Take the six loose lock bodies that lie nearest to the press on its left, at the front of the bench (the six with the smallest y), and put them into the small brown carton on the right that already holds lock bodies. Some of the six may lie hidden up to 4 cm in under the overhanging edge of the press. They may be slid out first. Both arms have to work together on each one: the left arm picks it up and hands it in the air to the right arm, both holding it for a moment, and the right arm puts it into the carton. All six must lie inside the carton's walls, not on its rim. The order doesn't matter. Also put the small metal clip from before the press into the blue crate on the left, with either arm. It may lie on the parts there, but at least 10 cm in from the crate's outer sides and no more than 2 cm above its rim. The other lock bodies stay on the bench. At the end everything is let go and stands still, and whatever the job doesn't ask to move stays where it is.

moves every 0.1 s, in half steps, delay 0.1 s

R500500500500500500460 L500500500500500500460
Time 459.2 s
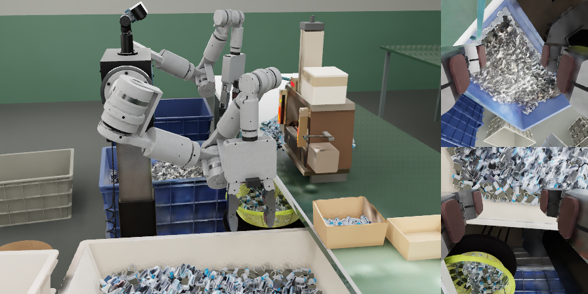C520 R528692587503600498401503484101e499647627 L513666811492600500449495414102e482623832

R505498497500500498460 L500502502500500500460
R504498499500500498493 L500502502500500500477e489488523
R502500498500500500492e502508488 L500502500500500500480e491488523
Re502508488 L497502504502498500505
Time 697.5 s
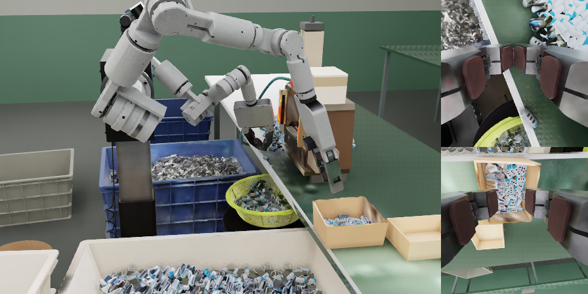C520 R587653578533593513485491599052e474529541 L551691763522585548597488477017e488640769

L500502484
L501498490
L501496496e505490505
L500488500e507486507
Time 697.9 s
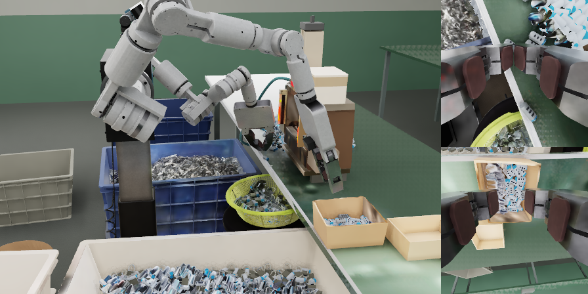C520 R587653578533593513485491599051e474529541 L551691760522585548597488477017e489639767

L500480502
L500476500500500500521
L500474498500500500521
L502480500500500500506
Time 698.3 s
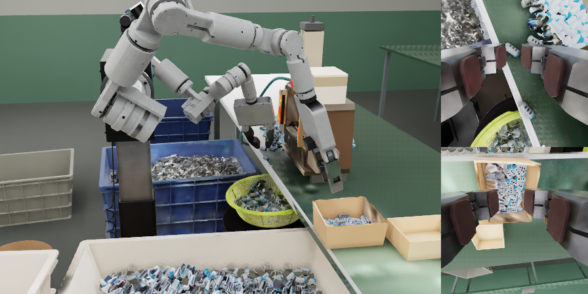C520 R587653578533593513485491599052e474529541 L551687761522585549597488478037e490636767

L502488498
L500494498
hold
L500500500500500500507e505494507
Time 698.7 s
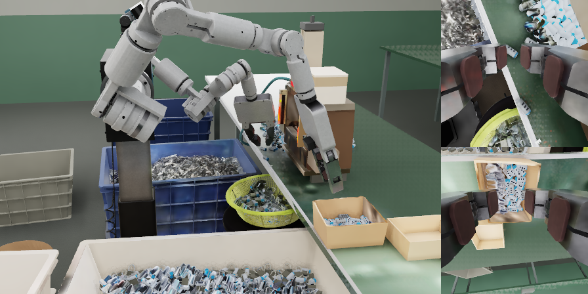C520 R587653578533593513485491599053e474529541 L551685760522585548597488477037e490634766

Le505494507
hold
hold
L500500500500500500506
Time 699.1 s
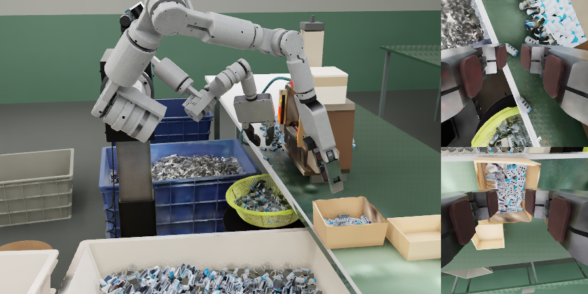C520 R587653578533593513485491599052e474529541 L551685759522585548597488477037e491633767

hold
hold
hold
L500500500500500500505
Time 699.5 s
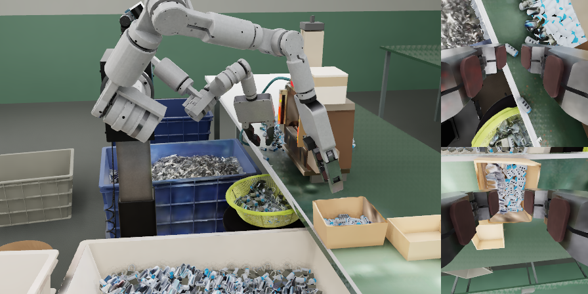C520 R587653578533593513485491599051e474529541 L551685759522585548597488477038e491633767

hold
hold
L500500500500500500506
hold
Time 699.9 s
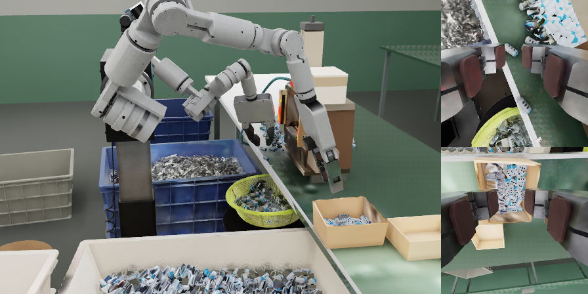C520 R587653578533593513485491599052e474529541 L551685759522585548597488477040e491633767

hold
hold
L500500500500500500508
hold
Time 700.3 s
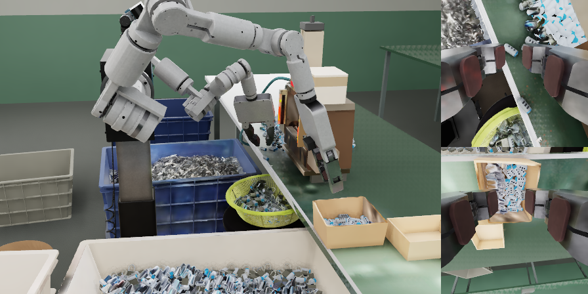C520 R587653578533593513485491599052e474529541 L551685759522585548597488477040e491633767

hold
hold
L500500500500500500507
hold
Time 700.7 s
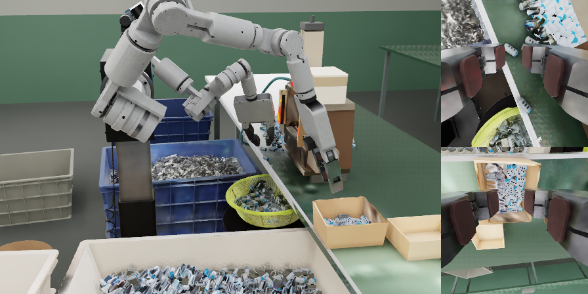C520 R587653578533593513485491599051e474529541 L551685759522585548597488477040e491633767

hold
hold
L500500500500500500508
hold
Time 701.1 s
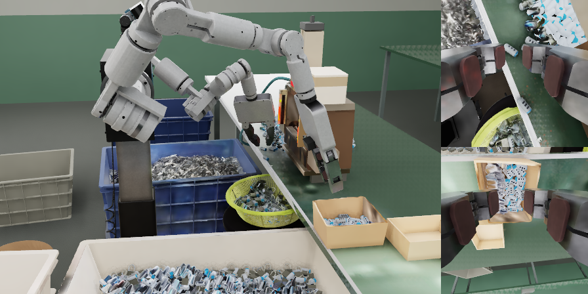C520 R587653578533593513485491599052e474529541 L551685759522585548597488477040e491633767

hold
hold
L500500500500500500507
hold
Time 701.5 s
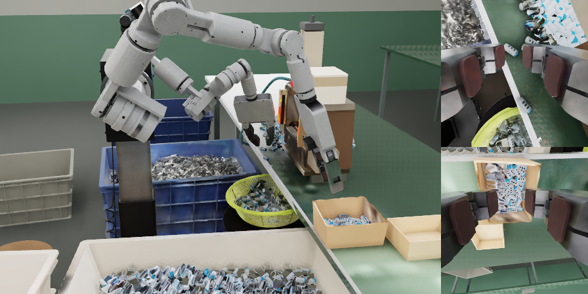C520 R587653578533593513485491599052e474529541 L551685759522585548597488477041e491633767

hold
hold
L500500500500500500505
hold
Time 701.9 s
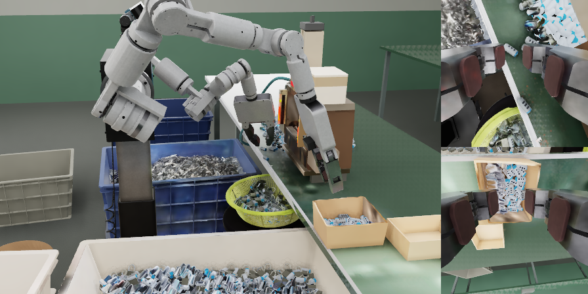C520 R587653578533593513485491599051e474529541 L551685759522585548597488477040e491633767

hold
L500500500500500500506
hold
hold
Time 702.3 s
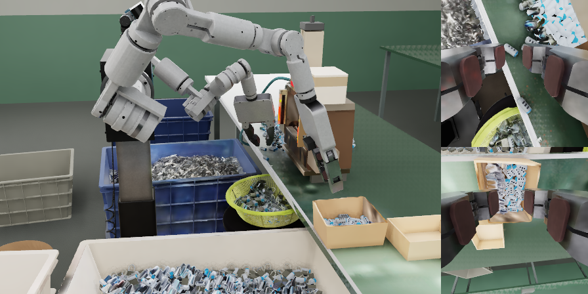C520 R587653578533593513485491599051e474529541 L551685759522585548597488477040e491633767

hold
L500500500500500500505
L500500500500500500505
hold
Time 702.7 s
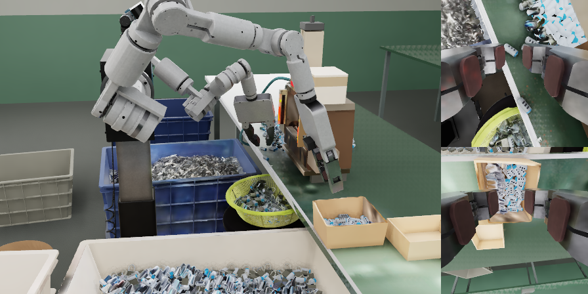C520 R587653578533593513485491599052e474529541 L551685759522585548597488477039e491633767

hold
L498500500500500500508
hold
hold
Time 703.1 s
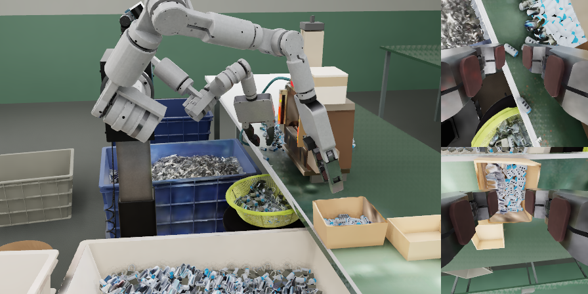C520 R587653578533593513485491599052e474529541 L551685759522585548597488477037e491633767

hold
L500500500500500500506
hold
hold
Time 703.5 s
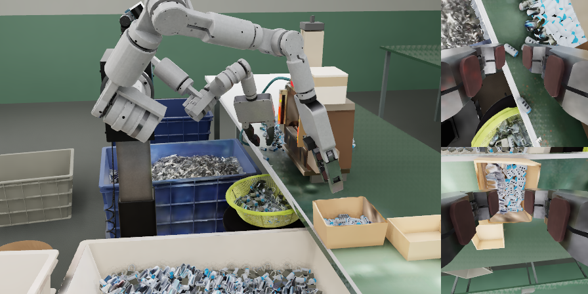C520 R587653578533593513485491599051e474529541 L551685759522585548597488477038e491633767

hold
L500500500500500500507
hold
hold
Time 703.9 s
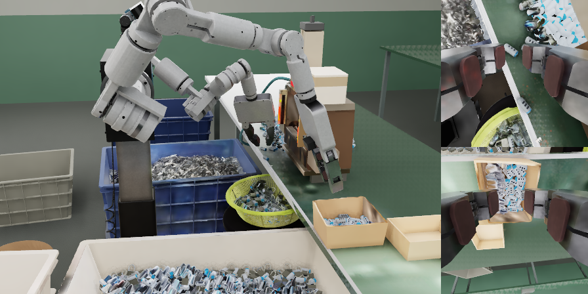C520 R587653578533593513485491599052e474529541 L551685759522585548597488477037e491633767

hold
L500500500500500500508
hold
hold
